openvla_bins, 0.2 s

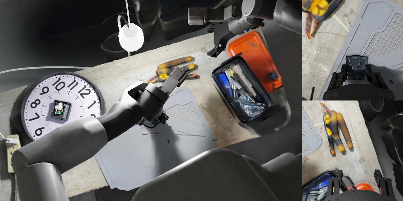R 178 -175 1190, -33 19 92, 4 -98 21, 65. L 14 43 1245, 6 15 99, 78 61 -14, 40. Camera 1243, 0 -21 -98

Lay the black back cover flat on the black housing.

128 128 128 128 128 128 232 128 128 128 128 128 128 0
